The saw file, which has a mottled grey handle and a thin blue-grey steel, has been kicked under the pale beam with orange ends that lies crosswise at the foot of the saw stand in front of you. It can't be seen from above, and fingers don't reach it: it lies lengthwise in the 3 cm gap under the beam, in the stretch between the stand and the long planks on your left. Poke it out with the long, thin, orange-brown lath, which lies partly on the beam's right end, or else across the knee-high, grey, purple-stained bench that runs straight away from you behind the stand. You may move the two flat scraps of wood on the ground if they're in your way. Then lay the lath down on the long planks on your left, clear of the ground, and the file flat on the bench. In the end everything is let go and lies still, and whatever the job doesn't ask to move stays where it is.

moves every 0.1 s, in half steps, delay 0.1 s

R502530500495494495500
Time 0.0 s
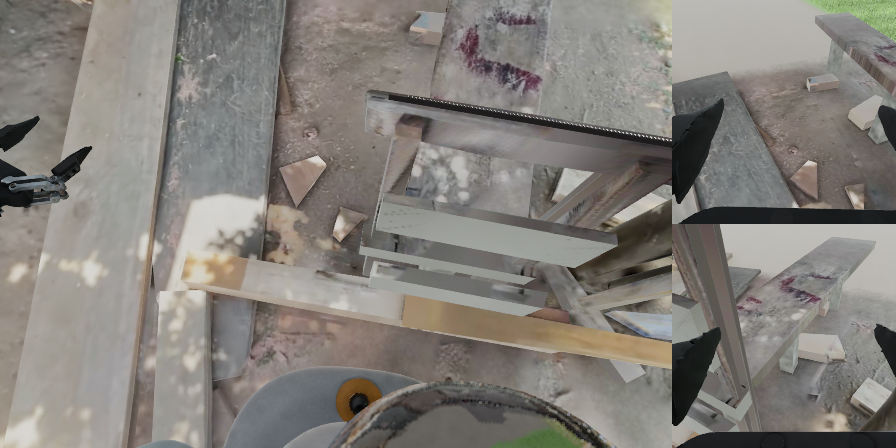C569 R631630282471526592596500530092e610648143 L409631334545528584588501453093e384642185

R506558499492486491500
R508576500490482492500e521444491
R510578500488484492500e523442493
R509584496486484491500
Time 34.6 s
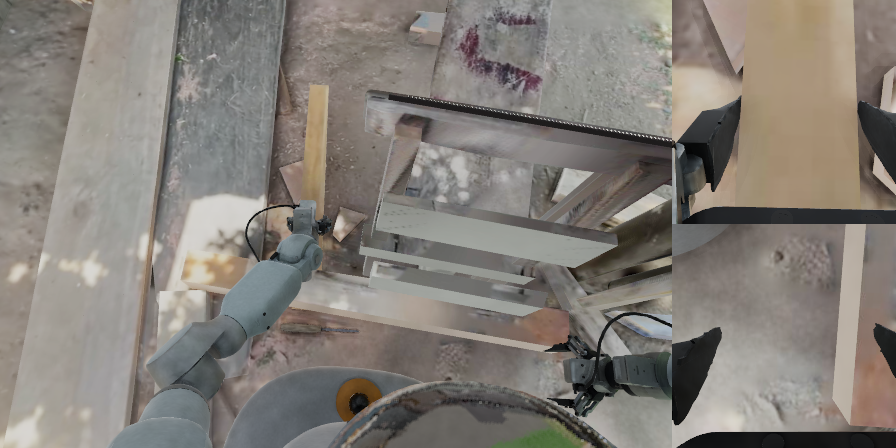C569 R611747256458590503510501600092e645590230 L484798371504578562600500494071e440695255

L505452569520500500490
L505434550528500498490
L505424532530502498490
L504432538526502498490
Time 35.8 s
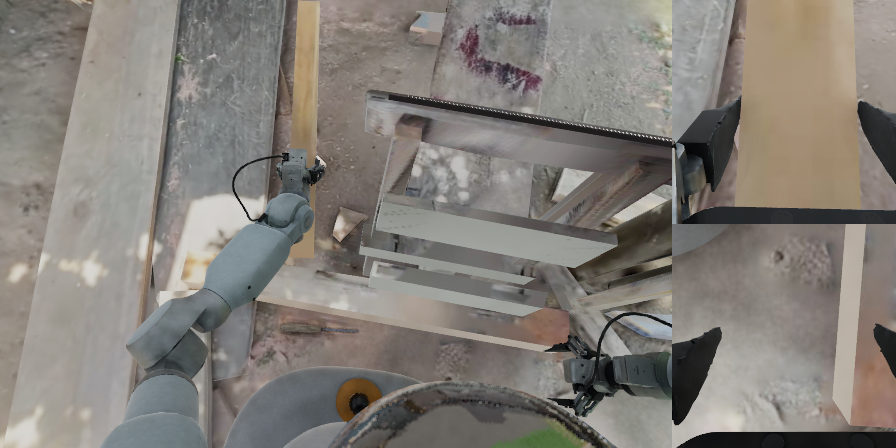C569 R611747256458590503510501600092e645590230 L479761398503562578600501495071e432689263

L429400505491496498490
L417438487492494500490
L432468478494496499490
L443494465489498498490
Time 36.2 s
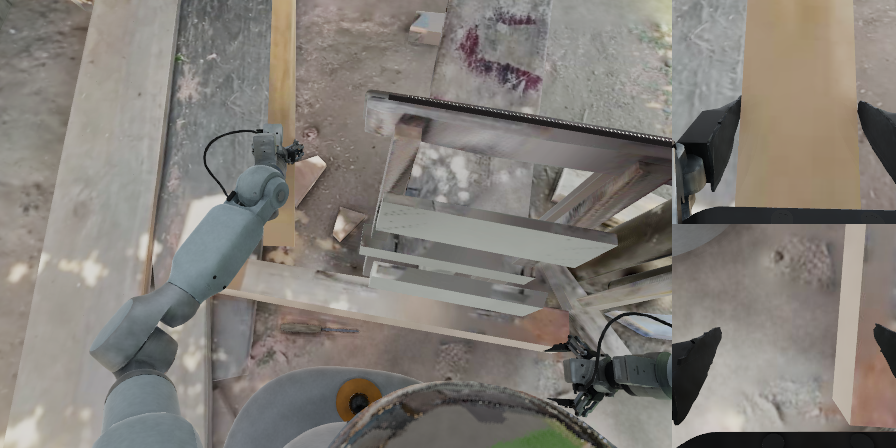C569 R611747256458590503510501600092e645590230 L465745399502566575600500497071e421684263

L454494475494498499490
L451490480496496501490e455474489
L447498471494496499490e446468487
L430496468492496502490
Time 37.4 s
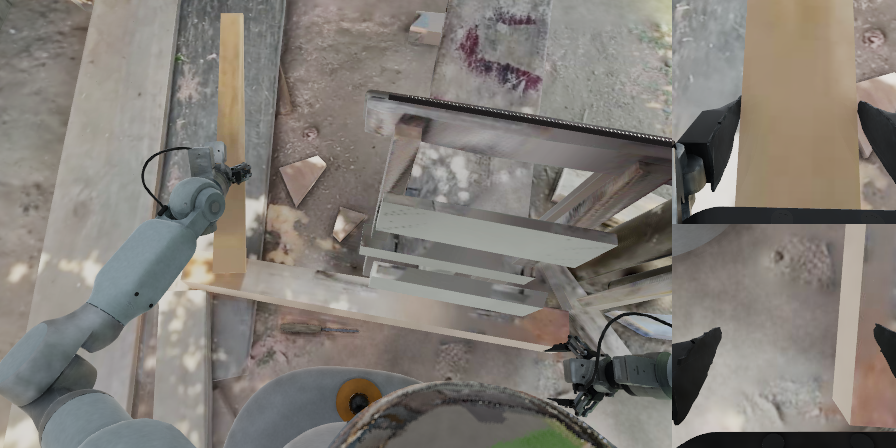C569 R611747256458590503510501600092e645590230 L434745381498576565600500503071e397670251

L452504476e465460491
L456506475496500501490
L454512469
L434516461496500501490
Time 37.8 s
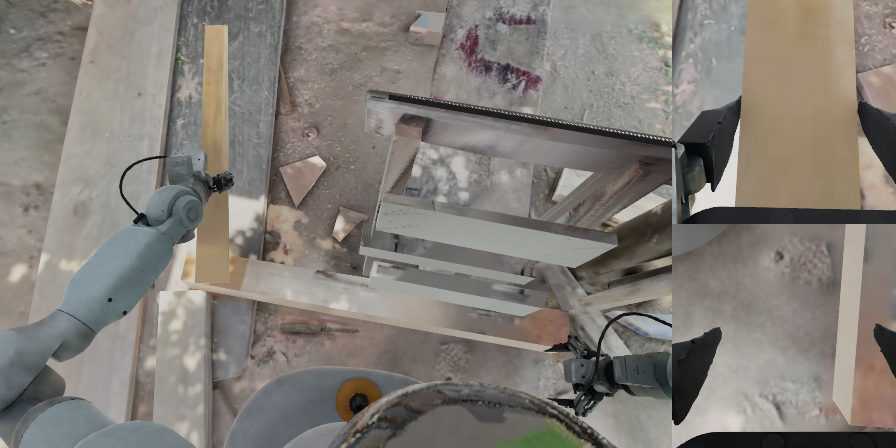C569 R611747256458590503510501600092e645590230 L423747375498578563600500503071e390663248

L451510472
L455510473496498501490
L450512468e474462485
L434516461496500499490e471454482
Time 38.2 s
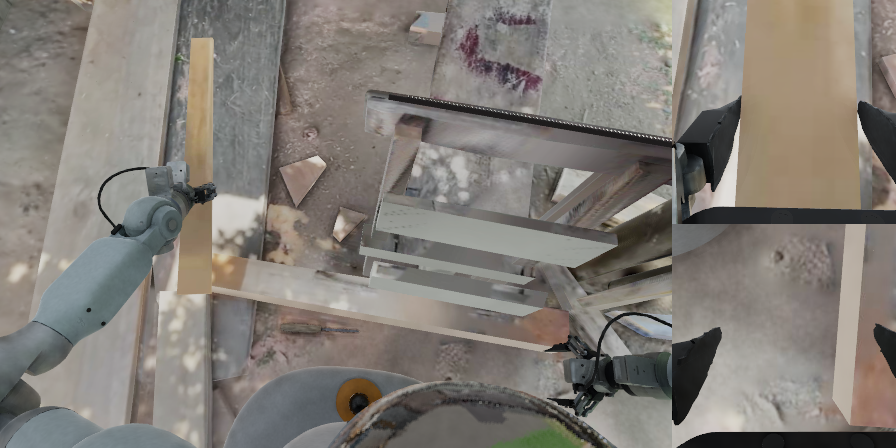C569 R611747256458590503510501600092e645590230 L413750369498579561600500504071e385658243

L449512472
L453512471496500501490
L447516464
L431518458494498501490
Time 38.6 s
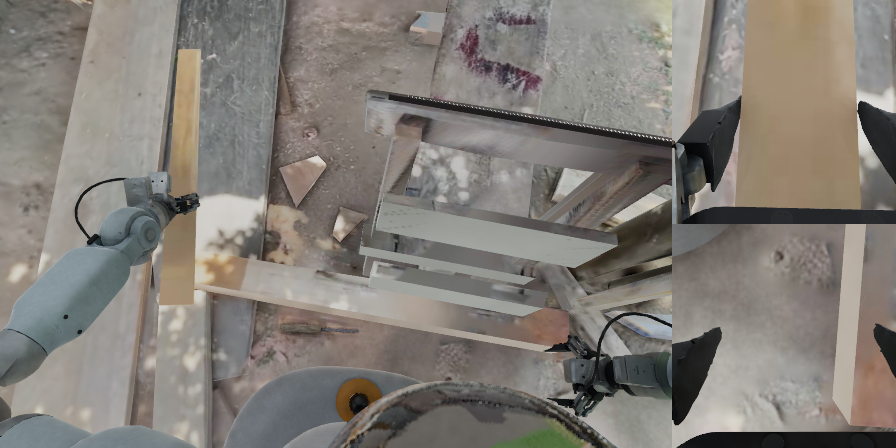C569 R611747256458590503510501600092e645590230 L403752363499580559600499503071e381651240

L449514470
L453512471
L446516467496500499490
L430520458494500501490
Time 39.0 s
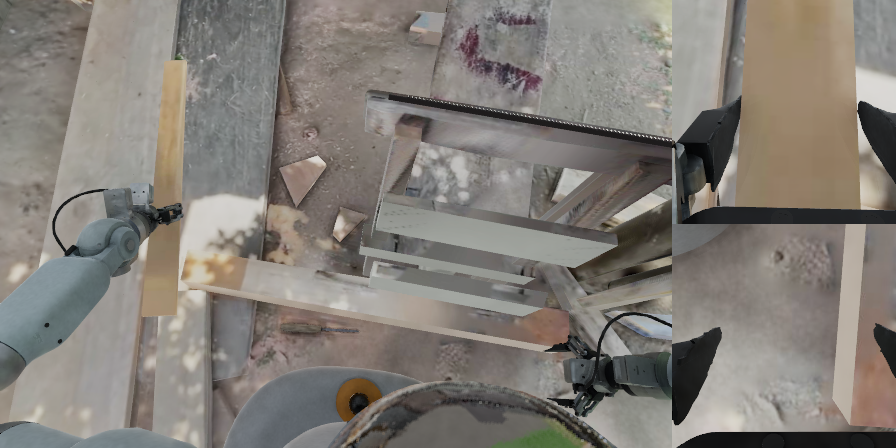C569 R611747256458590503510501600092e645590230 L393754357498582557600499504071e378646237

L447512471
L450516470496500501490
L445520465
L428522458494498501490
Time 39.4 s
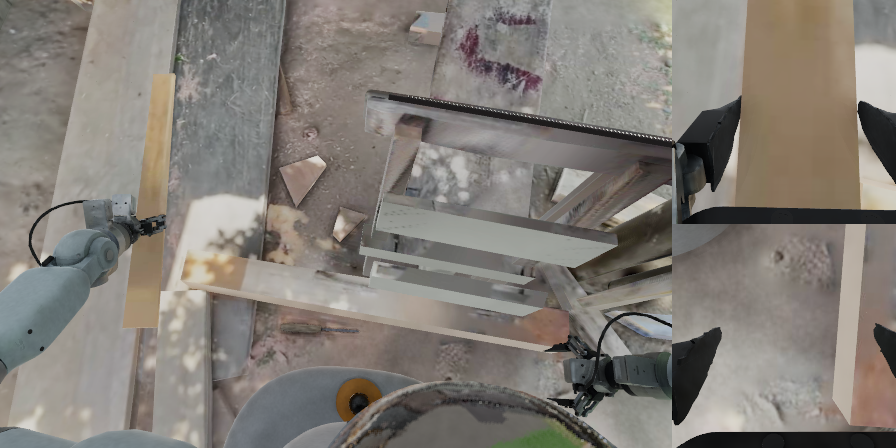C569 R611747256458590503510501600092e645590230 L384757350499583556600499503071e377642235

L444516469
L451522474
L450534470498500498490
L436544459494498501490
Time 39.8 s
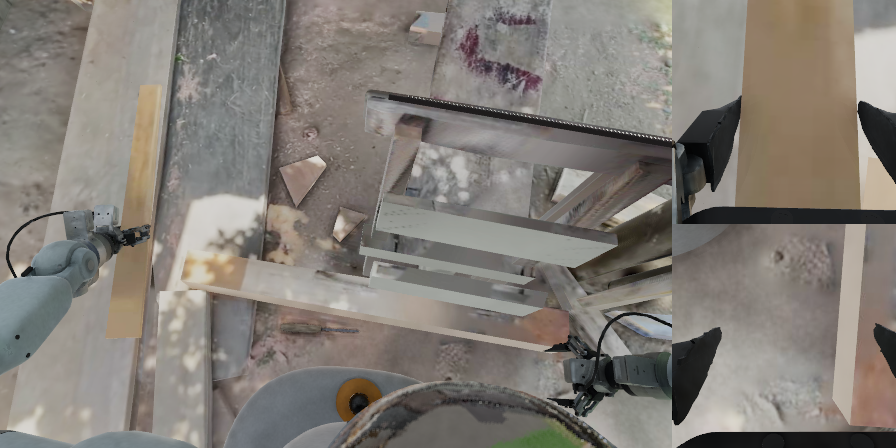C569 R611747256458590503510501600092e645590230 L373761345499584554600499503071e376641233

L453530471
L463538479
L465552481
L459566470496500501490
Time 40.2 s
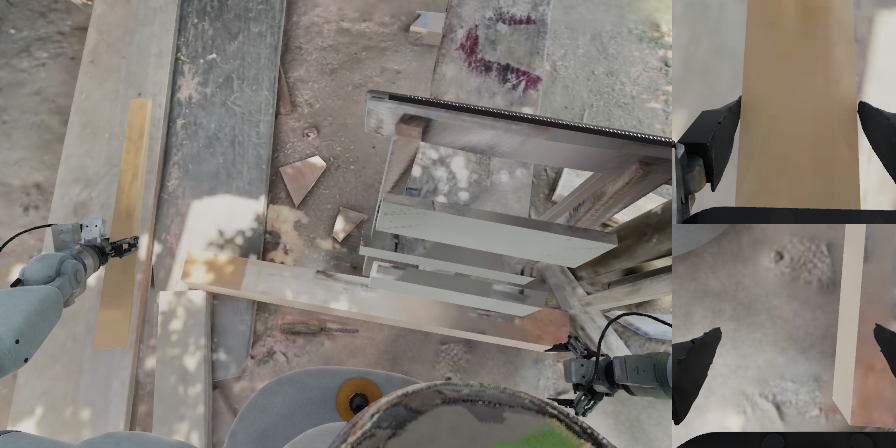C569 R611747256458590503510501600092e645590230 L365769340498585553600500504071e377644233

L463544479
L469544488
L476550493
L483546487
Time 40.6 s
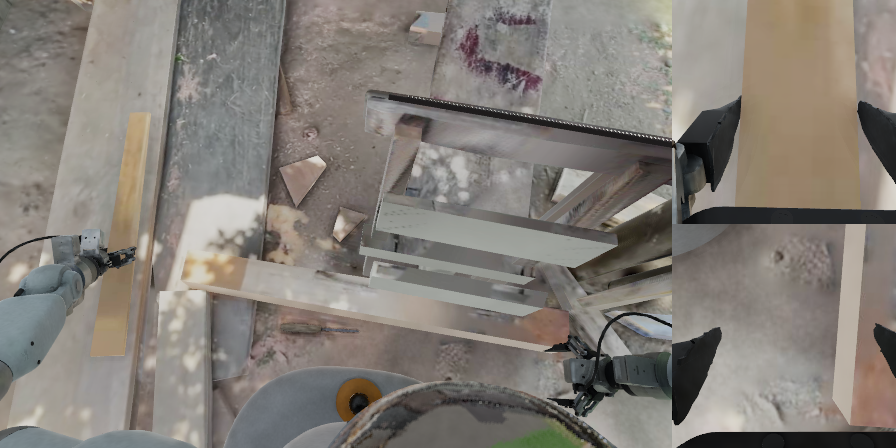C569 R611747256458590503510501600092e645590230 L360779336498586552600500503071e380651235

L479534490
L481528496
L486530493
L488528490
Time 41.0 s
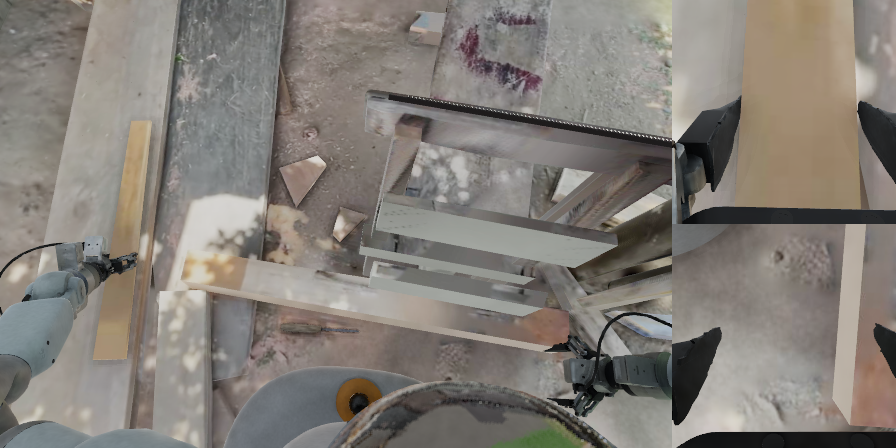C569 R611747256458590503510501600092e645590230 L357787335498586551600500503071e383657237

L487518495
L489512496
L493510497
L495512497
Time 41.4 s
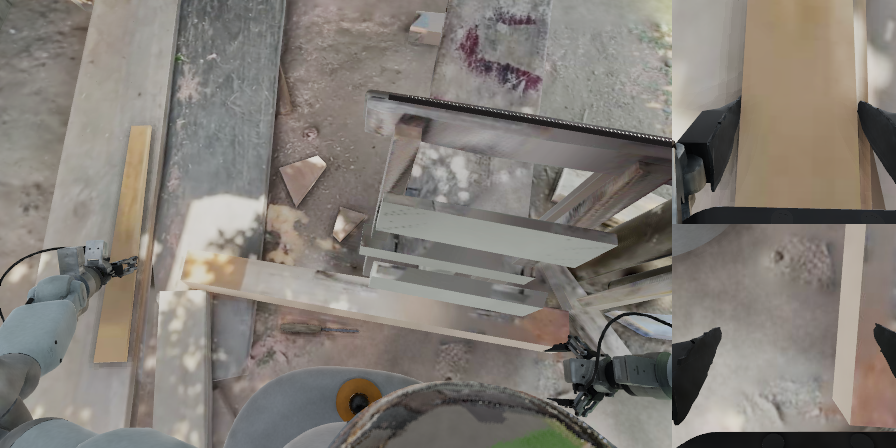C569 R611747256458590503510501600092e645590230 L356790334498586551600500504071e385661238

L495516497
L493516495
L493510495
L493504497500498500522
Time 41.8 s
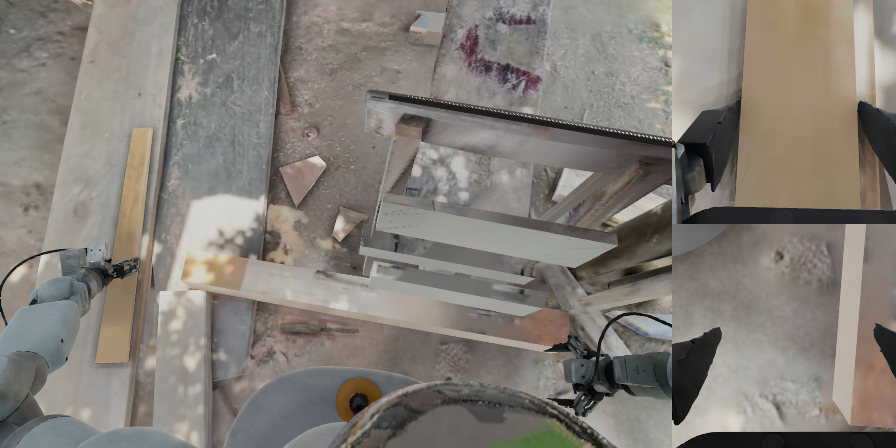C569 R611747256458590503510501600092e645590230 L355793334498586551600500504071e387663239

L498502498500500498522
L500502500500500498519
L499502496498500500508
L499504494
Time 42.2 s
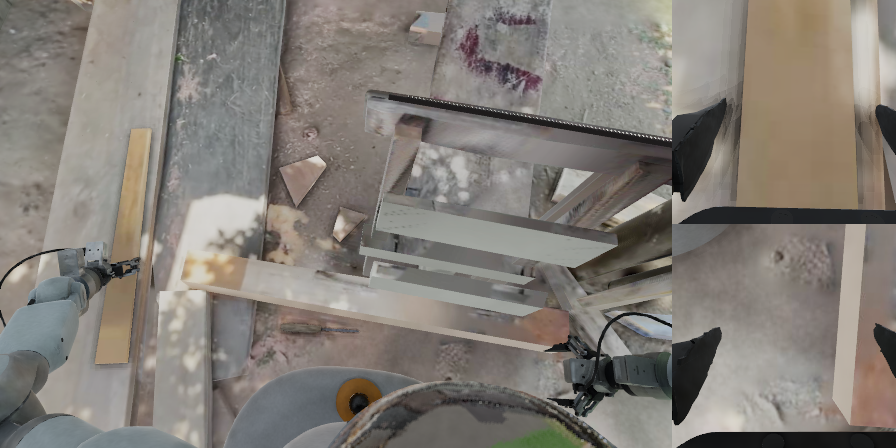C569 R611747256458590503510501600092e645590230 L355793334498586552600500504091e387663240

L501504496
L499504494
L499504494
L499504494
L499504494
L499504494
L499504494
L501504496
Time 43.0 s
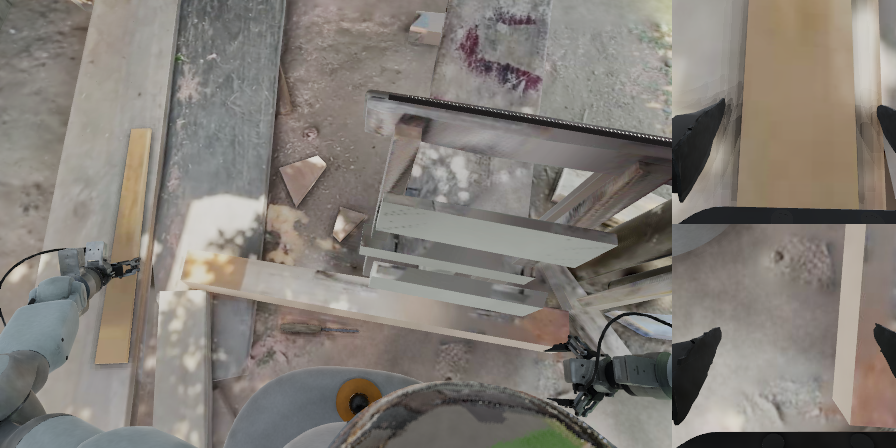C569 R611747256458590503510501600092e645590230 L355793334498586551600500504091e387663239

L502502498
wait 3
L511454485502502500500
L520408471502504500500
L540416469502516500500
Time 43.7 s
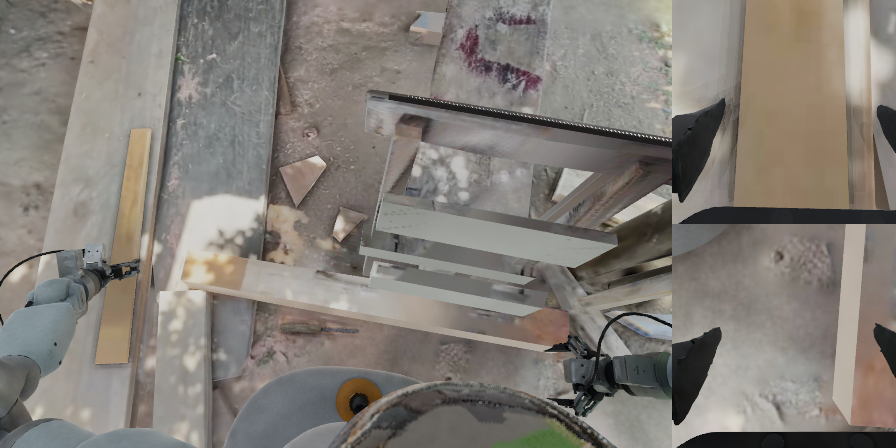C569 R611747256458590503510501600092e645590230 L355787331498586551600500504091e384659237

L572452472503526497500
L586488461503530495460
L571492460503532497460
L568492463503532497460
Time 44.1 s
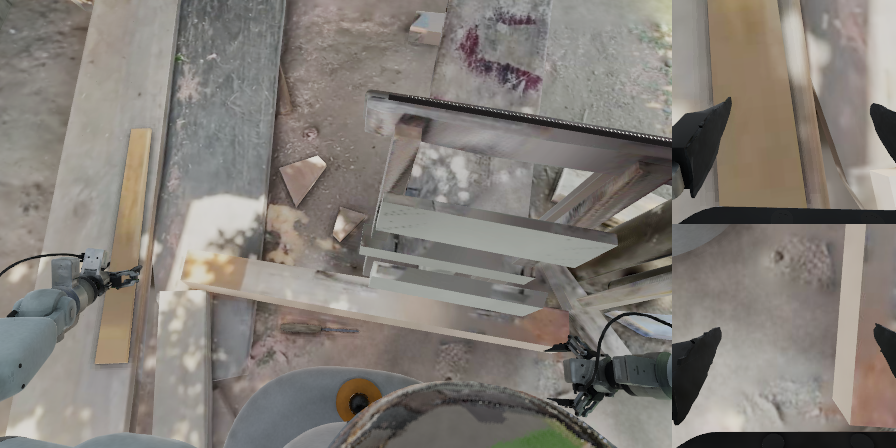C569 R611747256458590503510501600092e645590230 L366778325507584553599500487075e377644230

L565492461503532497474
L565492461504532499486
L565492459504530499493
L567492461505530497500
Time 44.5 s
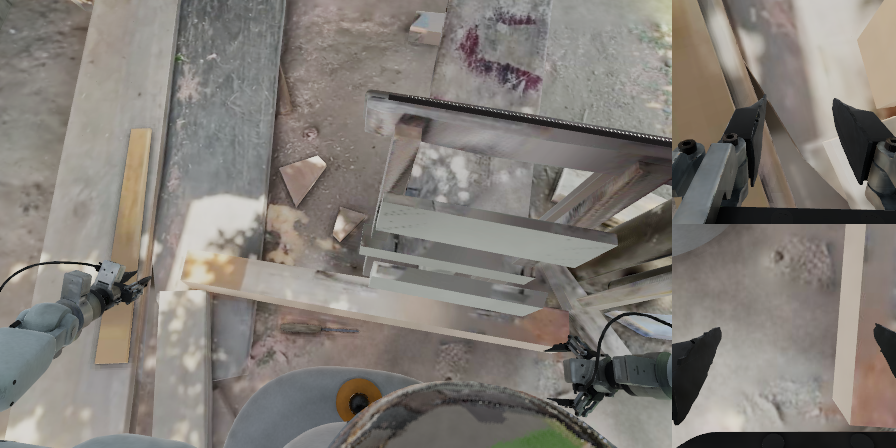C569 R611747256458590503510501600092e645590230 L379776318520582553593500464040e375640229

L565492461503532497500
L563494460503532497500
L564490464506530499500
L563492462504530499500
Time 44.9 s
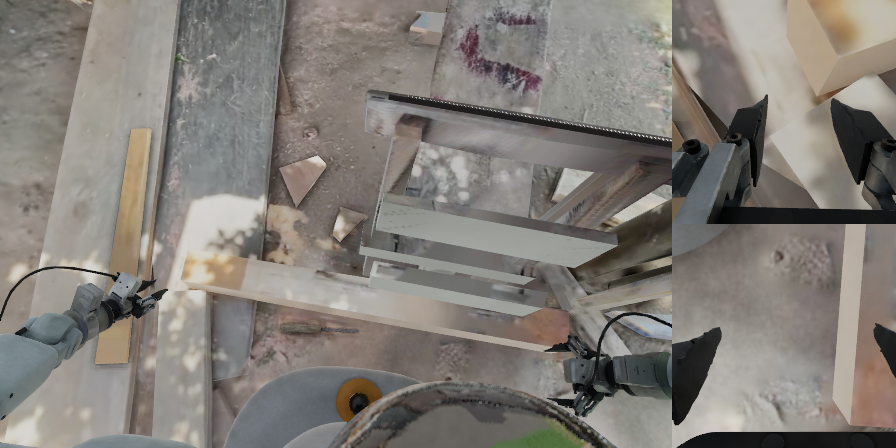C569 R611747256458590503510501600092e645590230 L392775310533580550583500444039e374637228

L566490463503530497500
L564490464505530497500
L563492462506530499500
L565492459504530499500
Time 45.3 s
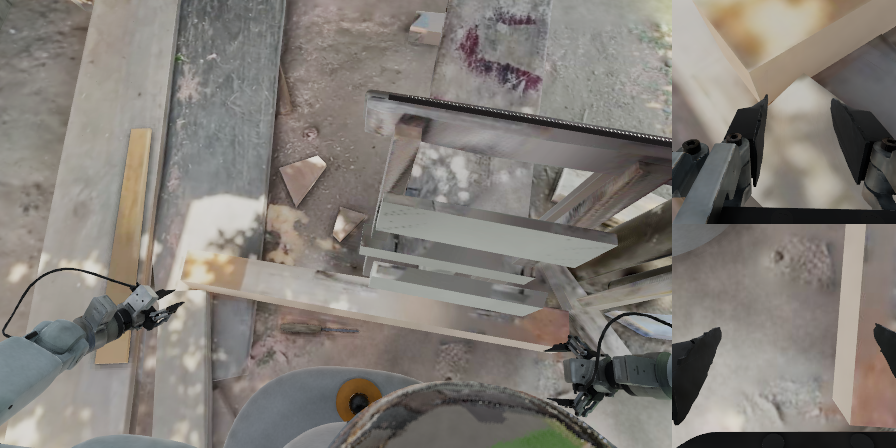C569 R611747256458590503510501600092e645590230 L405773302544578544569502427039e374635228

L564490464504530499500
L565490468505530497500
L565492470505530497500
L566498473503528497500
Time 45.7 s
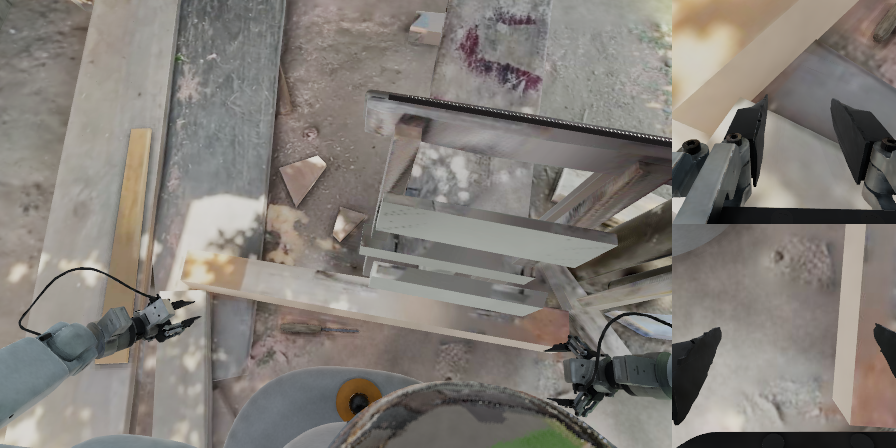C569 R611747256458590503510501600092e645590230 L417772295553577535551504414039e374635228

L573500476503526497500
L576504483505526497500
L575508486505524497500e509534492
L574512490503522497500e510540492
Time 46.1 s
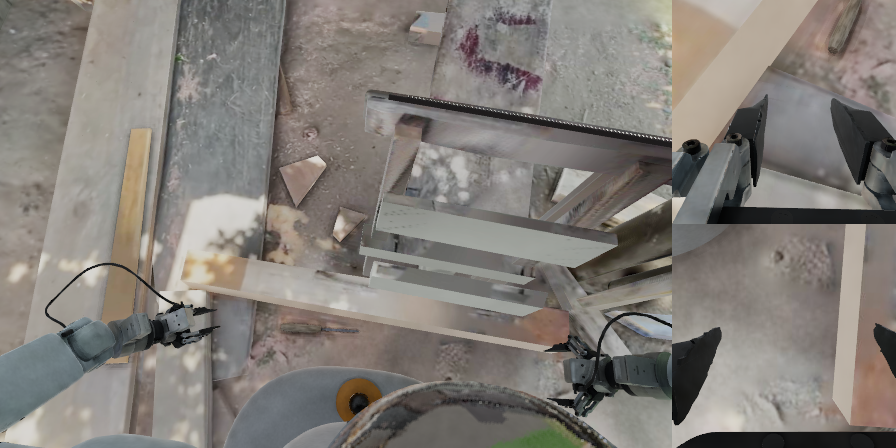C569 R611747256458590503510501600092e645590230 L431773290560575526533506406039e375638229

L572516495503520497500
L572518501503518497500
L570520503504518499500
L568522504504518499500
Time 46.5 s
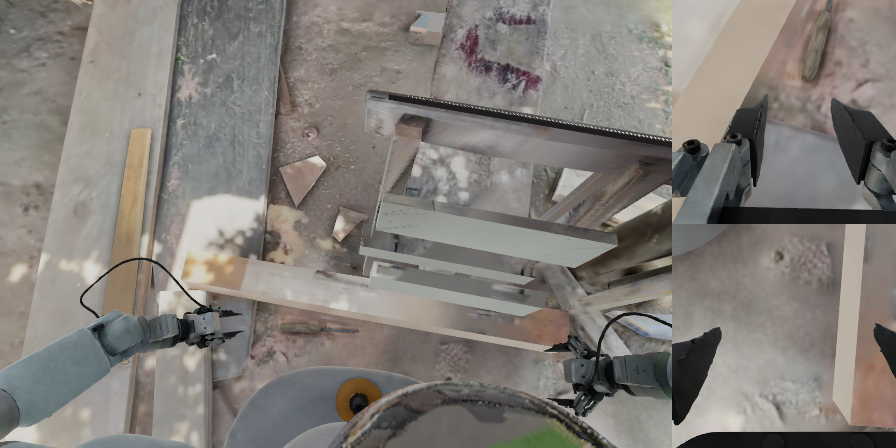C569 R611747256458590503510501600092e645590230 L445777288564574518519508402039e377647228

L570522503503518497500
L568524504503516497500
L562524503502516500500
L539514502502510500500
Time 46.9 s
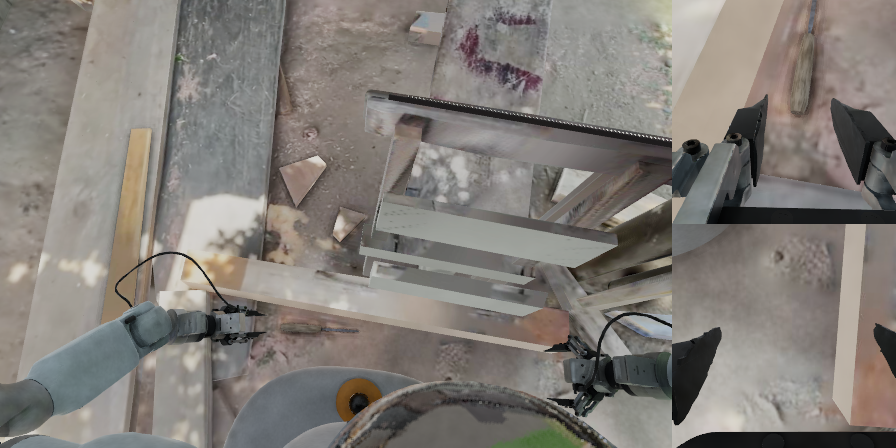C569 R611747256458590503510501600092e645590230 L459782288567573511506510401039e382656230

L532510505502508500500
L529514502502508500500
L540512504502508498500
L529510500502506500500
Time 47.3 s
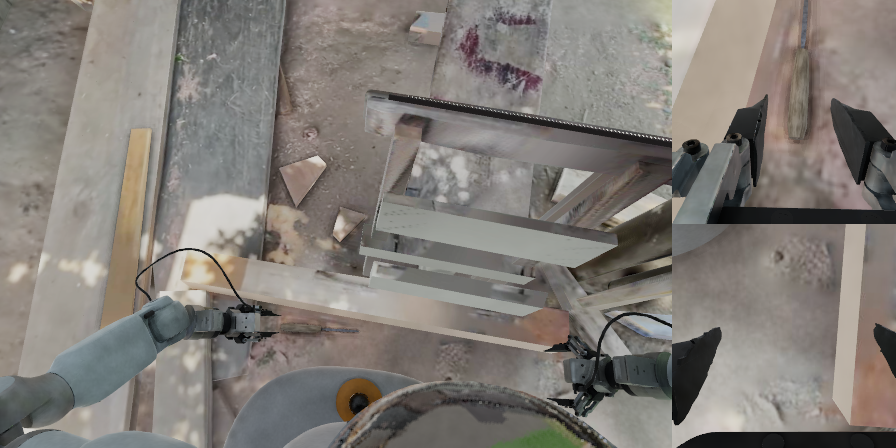C569 R611747256458590503510501600092e645590230 L467785288568573508499511401039e385662232

L515506503
L513504501500504500500
L513504503
L515504505502504500500
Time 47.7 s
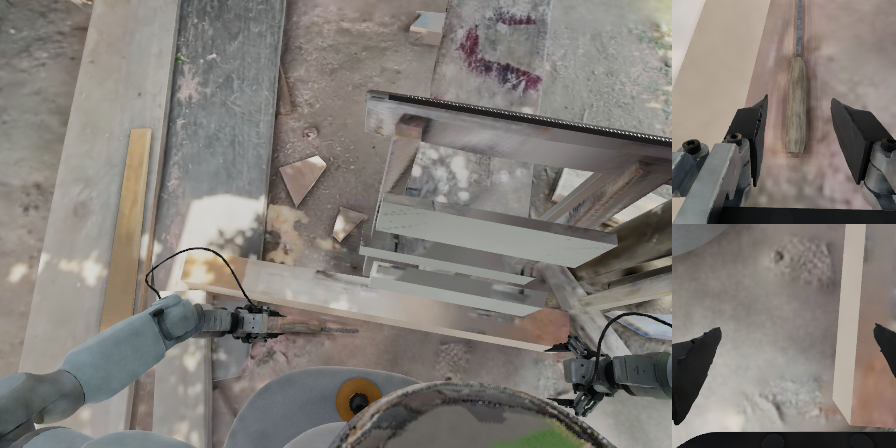C569 R611747256458590503510501600092e645590230 L470786288568573506496511401039e387664233

L515506501
L515504501500504500500
L515504501
L509504504
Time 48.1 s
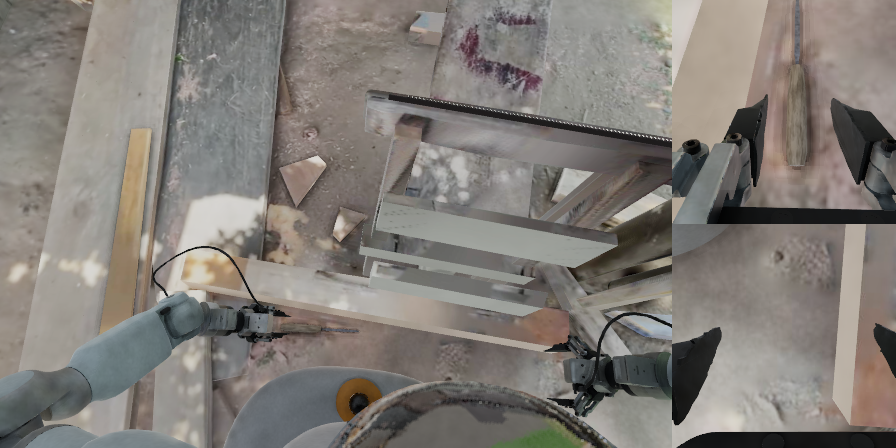C569 R611747256458590503510501600092e645590230 L473787288568573504494511401039e388666234

L504502501
hold
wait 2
L511526502
L523552503502500500500
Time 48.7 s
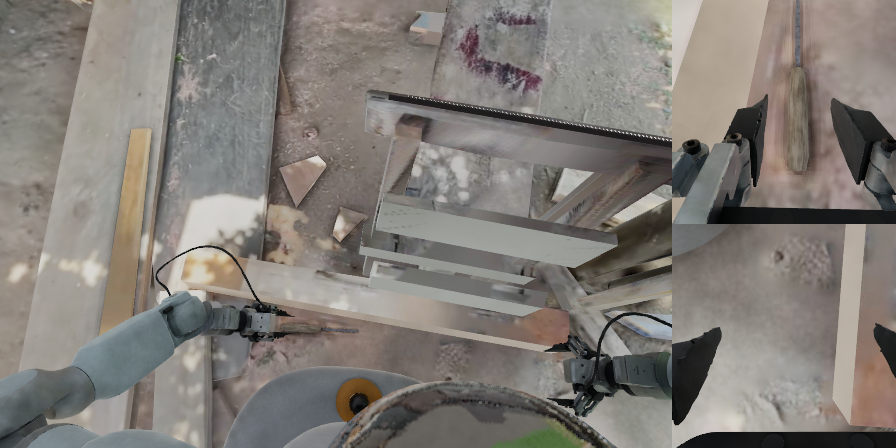C569 R611747256458590503510501600092e645590230 L474789288568573504493512401039e389668235

L531562500
L519554502
L511544506
L505524505
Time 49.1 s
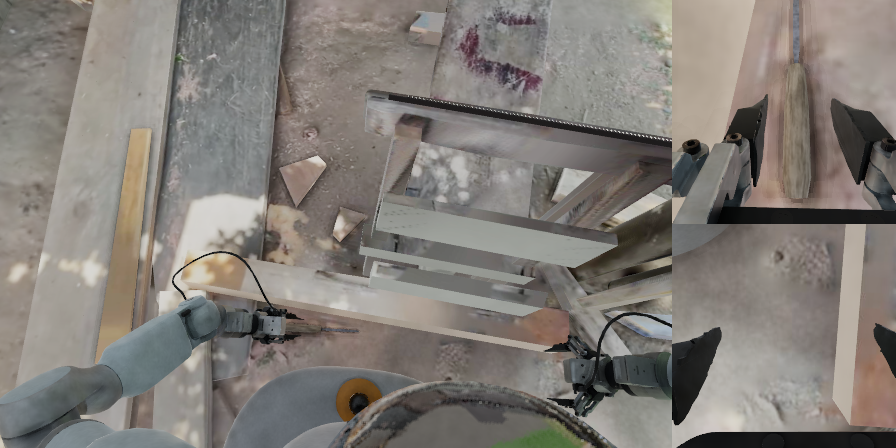C569 R611747256458590503510501600092e645590230 L479799288568573504493512401039e396676236

L507520503
L507520503
L511520502
L506518501
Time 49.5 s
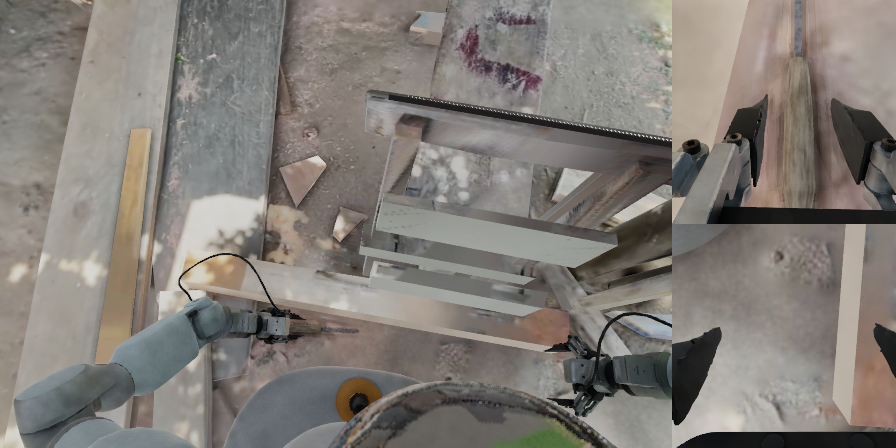C569 R611747256458590503510501600092e645590230 L481803288568573504493512401039e400679237

L505516503
L507514503
L507512503
L507512503
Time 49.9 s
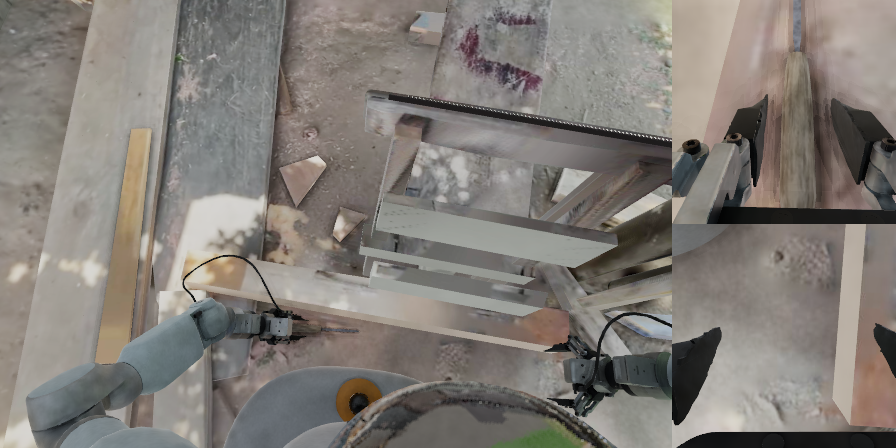C569 R611747256458590503510501600092e645590230 L482807288568573504493512401039e402681238

L502508502
L500504502502500500461
L499500504502500500461
L502500502502500500471
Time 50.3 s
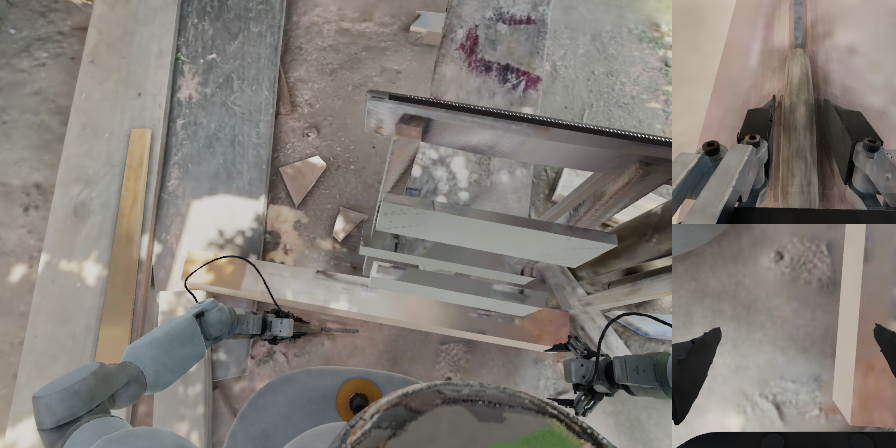C569 R611747256458590503510501600092e645590230 L482808288568573504493512401024e403682238

L502500502500500500482
L502500500500500500482
L502500500500500500482
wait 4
L498450498
L493400497
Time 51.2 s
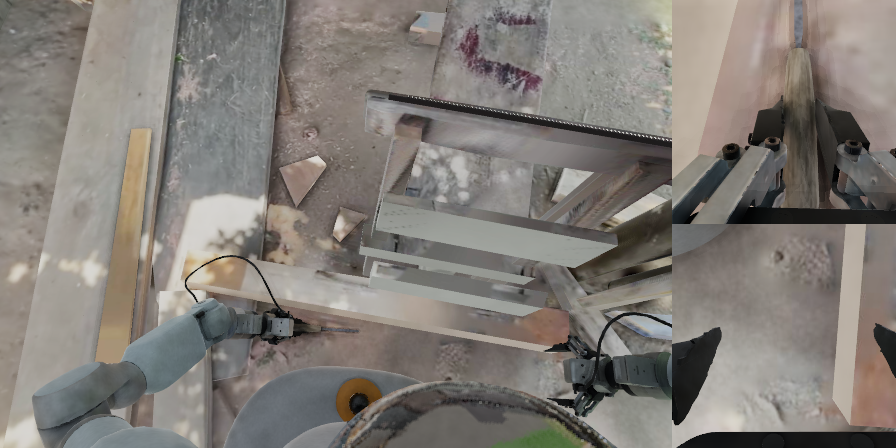C569 R611747256458590503510501600092e645590230 L482807288568573505493513401019e401680238

L494370499
L506366499
L502370502501506496490
L492372510501508496490
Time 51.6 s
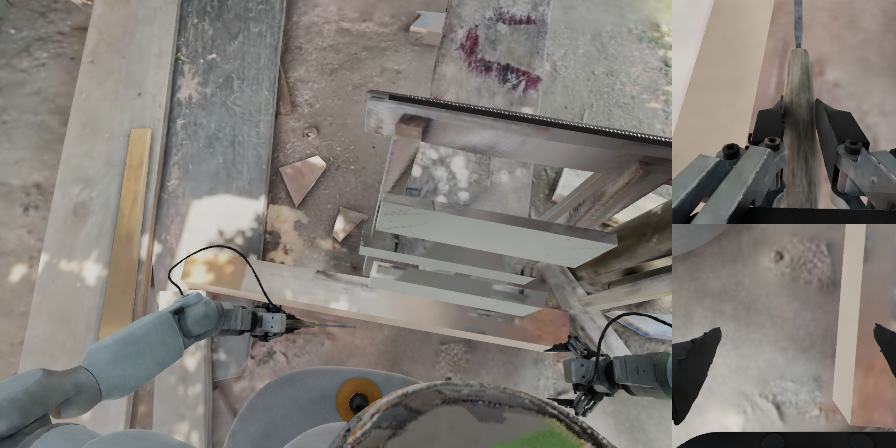C569 R611747256458590503510501600092e645590230 L480784288567574504493512401019e388666235

L480376529502508498490
L474380540502510500490
L468386552502512500490
L463392555502514500490
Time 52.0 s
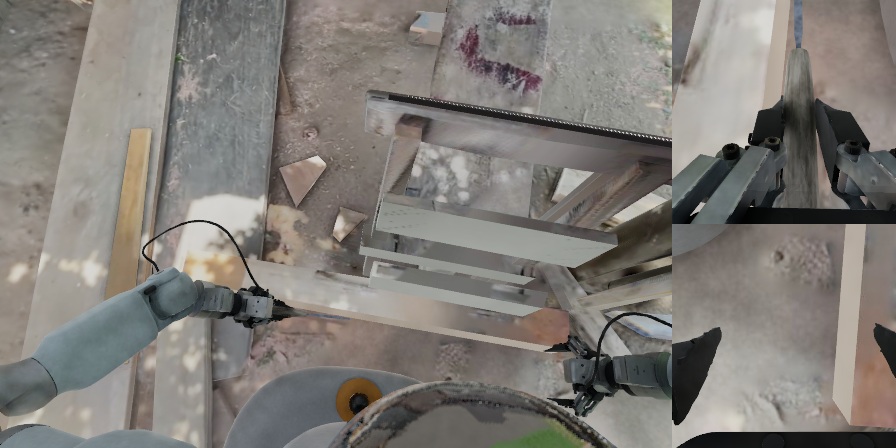C569 R611747256458590503510501600092e645590230 L475761293568573500487512402019e380652236

L458394560502514500490
L456396563502514500490e492474510
L472434543504508499490e497490503
L486474521
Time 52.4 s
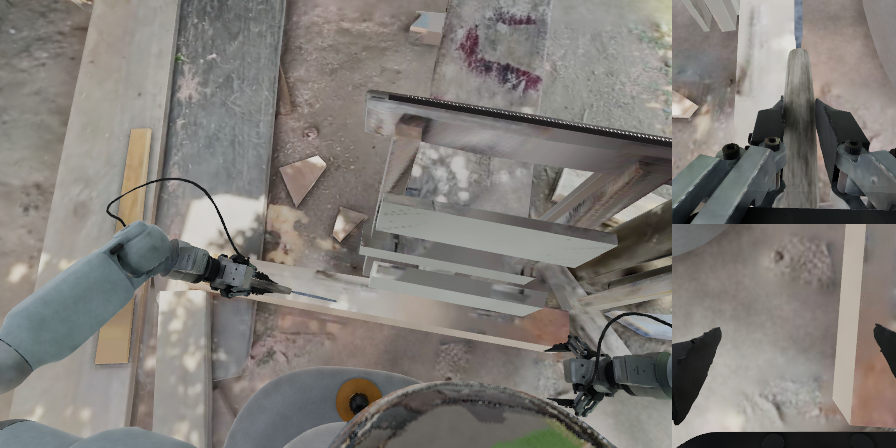C569 R611747256458590503510501600092e645590230 L467741304568573494477513403019e378645238

L498498498
hold
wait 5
L505470542
L512442581
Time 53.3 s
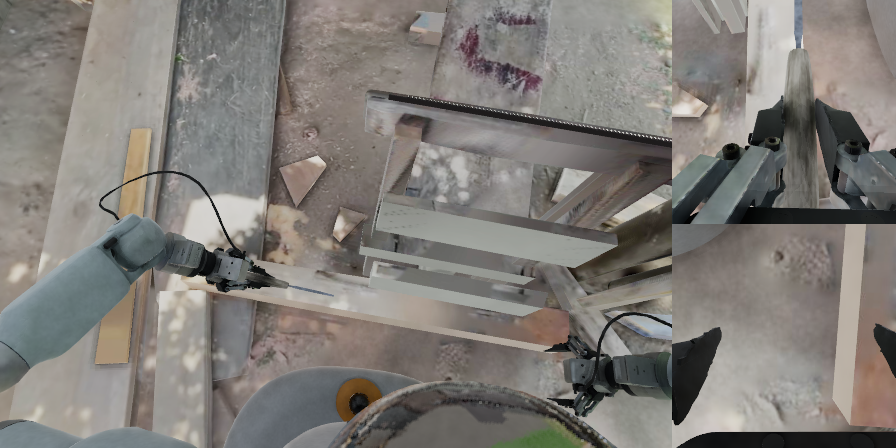C569 R611747256458590503510501600092e645590230 L466739305568573493477512404019e379646239

L520424612
L517428607
L517430605
L515428607
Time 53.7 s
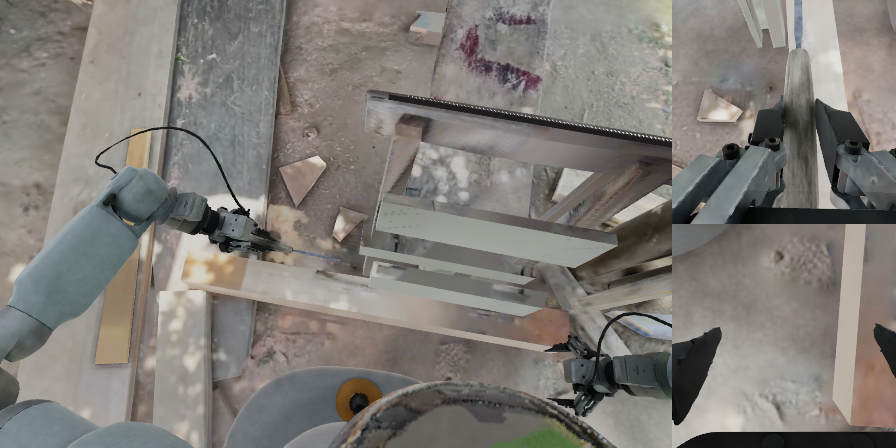C569 R611747256458590503510501600092e645590230 L470725324568573493476512404019e384651249

L515430607
L515430605
L520432602
L526436599e546470588
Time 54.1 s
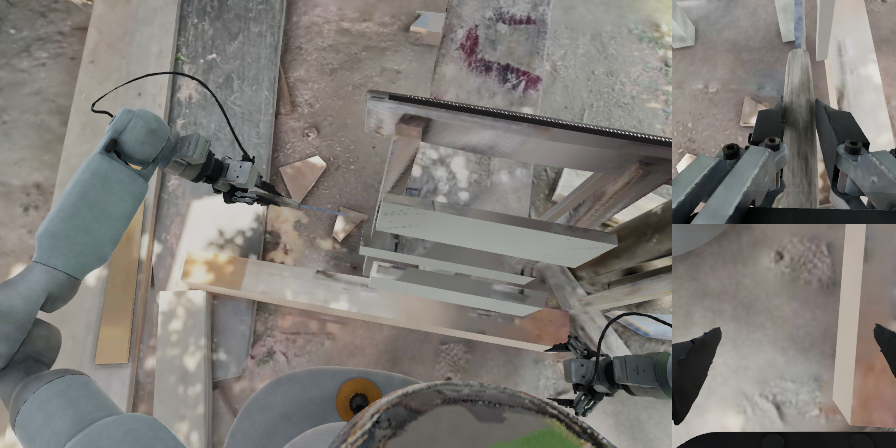C569 R611747256458590503510501600092e645590230 L474711344568573493476513404019e393654264

L531448579e539460575
L530460563
L539470549
L549472545
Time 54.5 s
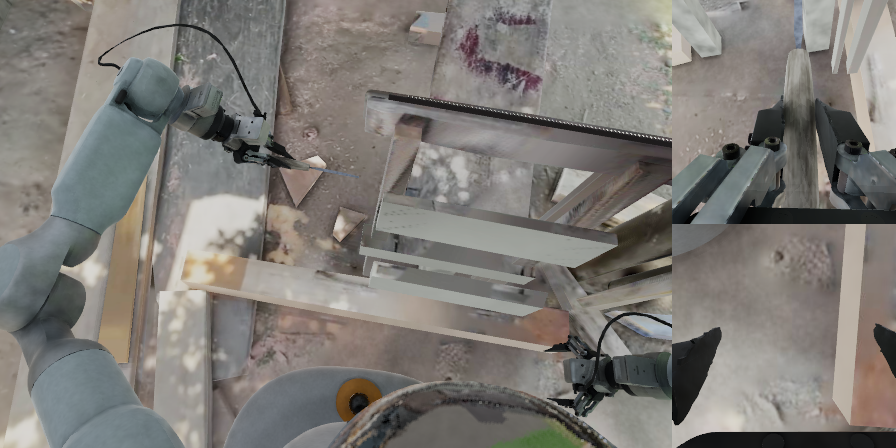C569 R611747256458590503510501600092e645590230 L481700359568573494477513404019e401649278

L555474537e532470544
L560478530e529466541
L562486523
L567490516
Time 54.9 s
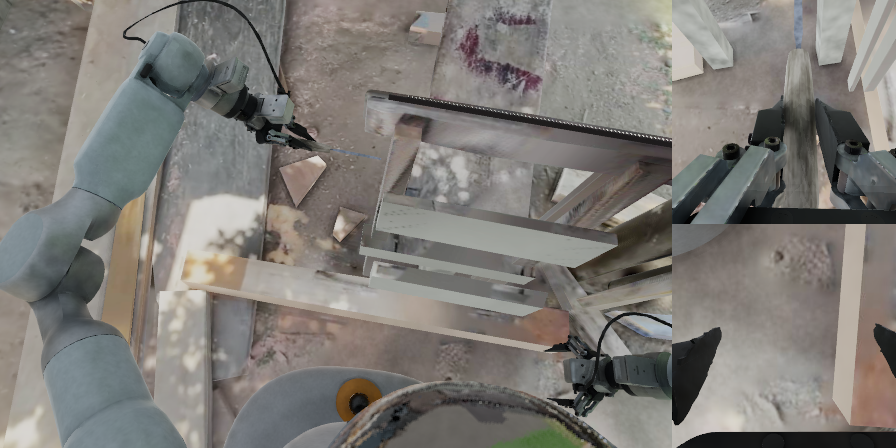C569 R611747256458590503510501600092e645590230 L492695366568573494477513404019e408644286

L568494510
L567494506e525484523
L570498501e523482522
L571500495
